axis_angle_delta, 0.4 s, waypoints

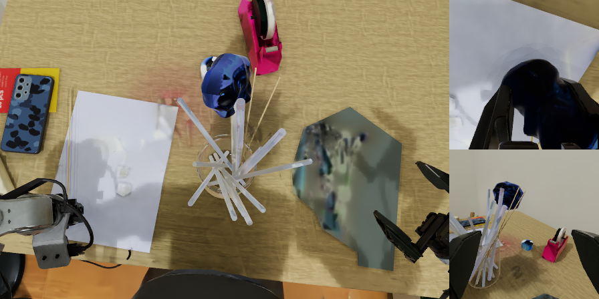R 212 -227 269, 58 81 10, 81 -59 7, 82. L 126 296 27, 1 10 -99, -23 97 10, 35. Camera 149 19 701, 20 -1 -98, 12 -99 4

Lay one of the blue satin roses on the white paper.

right position: 0.0 0.0 0.0
left position: 0.0 0.3 -0.3; rotation: 0.87 -0.04 -0.50 1.0; gripper: 5.7
